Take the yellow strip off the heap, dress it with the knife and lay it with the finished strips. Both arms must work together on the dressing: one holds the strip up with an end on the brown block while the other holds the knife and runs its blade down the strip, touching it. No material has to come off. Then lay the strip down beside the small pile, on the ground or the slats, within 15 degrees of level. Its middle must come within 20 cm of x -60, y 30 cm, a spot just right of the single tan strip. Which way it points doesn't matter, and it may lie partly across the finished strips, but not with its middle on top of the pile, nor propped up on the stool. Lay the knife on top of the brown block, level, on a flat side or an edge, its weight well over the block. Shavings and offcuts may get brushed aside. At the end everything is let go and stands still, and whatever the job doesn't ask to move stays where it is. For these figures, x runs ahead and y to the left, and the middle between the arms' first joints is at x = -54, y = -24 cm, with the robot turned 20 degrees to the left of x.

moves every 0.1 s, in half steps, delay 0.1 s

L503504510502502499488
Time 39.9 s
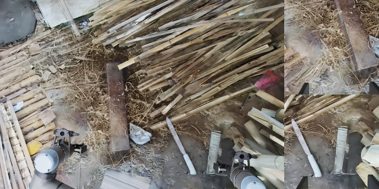C562 R596794315504588547599501490087 L416794340506588546599499489088

L505508519502504499488
L511520549506510498488
L516530574508516500490
L527546615512524499500
L533558646516530498500
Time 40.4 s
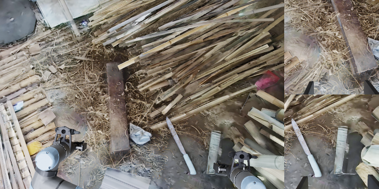C562 R596794315504588547599501490087 L418796345509587548599499485076

L540568673518536497500
L543576689520538499500
L545580699522540498500
L545582705522542498500
L545584707524542498500
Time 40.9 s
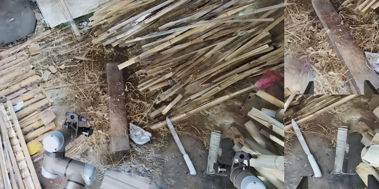C562 R596794315504588547599501490087 L424806370519583553595500467076

L546582709524544498500
L546582709524544498500
L548582709524544496500
L548584711524544496500
L548584711524542496500
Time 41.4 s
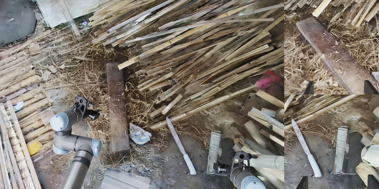C562 R596794315504588547599501490087 L431818401532576557585503447076

L548584711524542498500
L546584711524542498500
L546584709524544498500
L546586709524544498500
L548586709524544498500
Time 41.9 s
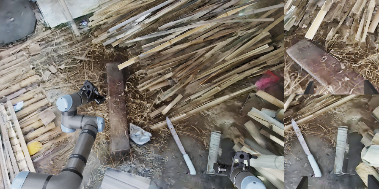C562 R596794315504588547599501490087 L439830433547568557571509430076

L548586709524544496500
L547584705524542496500
L546584701522542496500
L539576678520538497500
L536568658518534497500
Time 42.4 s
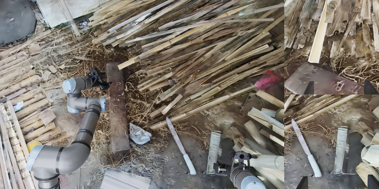C562 R596794315504588547599501490087 L447843467561560552552518417076

L526554621514526498500
L520542590510518499500
L511528557506512500500
L507518533504506499500
L503510518
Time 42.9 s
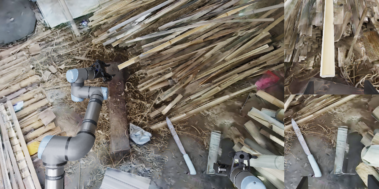C562 R596794315504588547599501490087 L451849482567556548543523413076

L500506508
L499504504
L499502502
hold
hold
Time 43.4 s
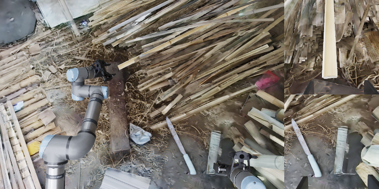C562 R596794315504588547599501490087 L451850483568556548543523413076

hold
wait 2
L505504505501500502491
L513508511501500502491
L531518529501500502491
L549526543
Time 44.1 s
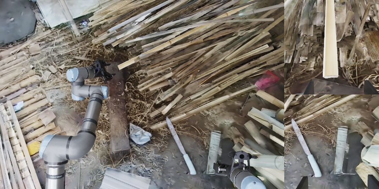C562 R596794315504588547599501490087 L451851484568556548543524413072

L565534555500498500500
L573538563
L572540559
L566540555
L562540547
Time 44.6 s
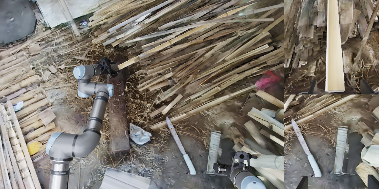C562 R596794315504588547599501490087 L459855492567556549543524413067

L557540543
L549536535
L543532528
L530522519
L522514511
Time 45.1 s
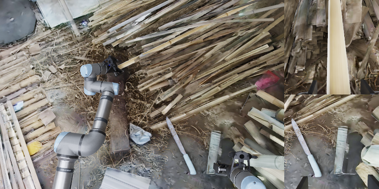C562 R596794315504588547599501490087 L467861498567556549543524413067

L512508507
L509504502
L506502500
L504502501
hold
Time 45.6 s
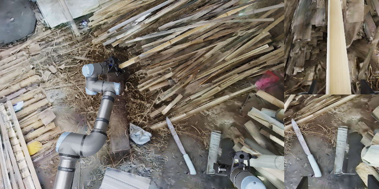C562 R596794315504588547599501490087 L469862499567556549543524413067

hold
hold
hold
hold
L500500500500500500460
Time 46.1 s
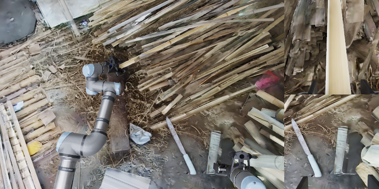C562 R596794315504588547599501490087 L469862499567556549543524413067

L500500500500500500460
L500498500500500500460
hold
L500498500500500500460
L500498500500500500465
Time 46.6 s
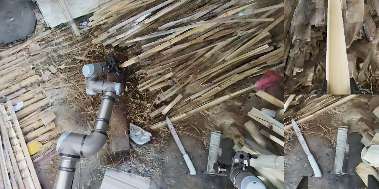C562 R596794315504588547599501490087 L469862499567556549543524413033

L500498500500500500472
L500498500500500500472
L490500494500500500472
L479502491
L451504478
L423506467
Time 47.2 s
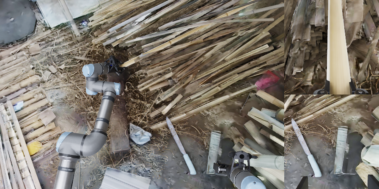C562 R596794315504588547599501490087 L469862499567556549543523413029

L394510454
L375510444
L363510437499500502490
L356512435
L349516431495498505490
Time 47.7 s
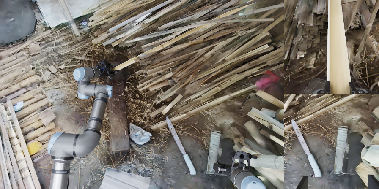C562 R596794315504588547599501490087 L454865492567556548543523413029

L344518428493498506490
L340522427492498508490
L337522426492498508490
L335524424490498511490
L335526424490498511490
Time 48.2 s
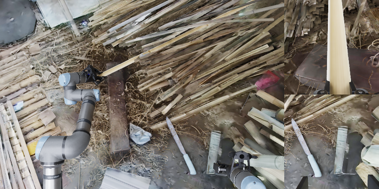C562 R596794315504588547599501490087 L431868482564560547543522413029

L335526424490498511490
L335526424490498511490
L336526422490498511490
L336526420490498511490
L338524415490498511490
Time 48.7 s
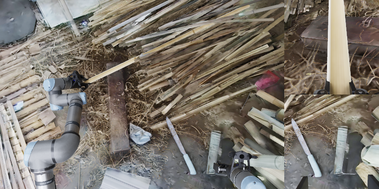C562 R596794315504588547599501490087 L406872471560566544543519412029

L340524413490498511490
L344522405489496511490
L349522400489496511490
L353520392488494509490
L357518385488494509490
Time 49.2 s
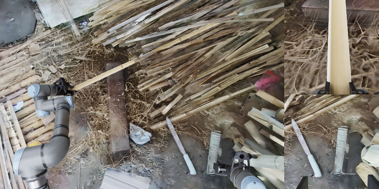C562 R596794315504588547599501490087 L383876458556572541543517412029

L363516377488494509490
L368514372488494509490
L375514366488494509490
L380512362488492509490
L385510357488492509490
